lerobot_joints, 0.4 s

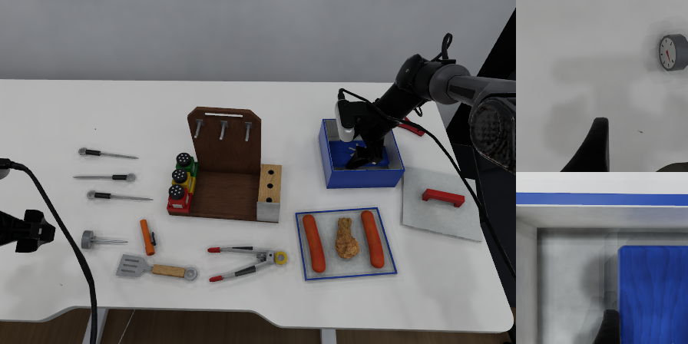R joints 4 144 -106 25 56 -103, 474 -198 32, 1 34 -94, 100 4 2, 64. L joints 17 68 -24 -10 30 26, 216 347 158, 34 -1 -94, -1 -100 1, 79. Camera 9 -10 634, 56 1 -83, 2 -100 0
{"right_j1.pos": 3.9, "right_j2.pos": 144.1, "right_j3.pos": -106.3, "right_j4.pos": 25.2, "right_j5.pos": 56.1, "right_j6.pos": -103.2, "right_grip.pos": 64, "left_j1.pos": 16.8, "left_j2.pos": 68.0, "left_j3.pos": -24.5, "left_j4.pos": -10.5, "left_j5.pos": 30.4, "left_j6.pos": 26.0, "left_grip.pos": 80}

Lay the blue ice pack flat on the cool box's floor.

{"right_j1.pos": 4.2, "right_j2.pos": 144.8, "right_j3.pos": -106.1, "right_j4.pos": 25.6, "right_j5.pos": 56.3, "right_j6.pos": -103.1, "right_grip.pos": 23, "left_j1.pos": 16.8, "left_j2.pos": 68.0, "left_j3.pos": -24.5, "left_j4.pos": -10.5, "left_j5.pos": 30.4, "left_j6.pos": 26.0, "left_grip.pos": 80}
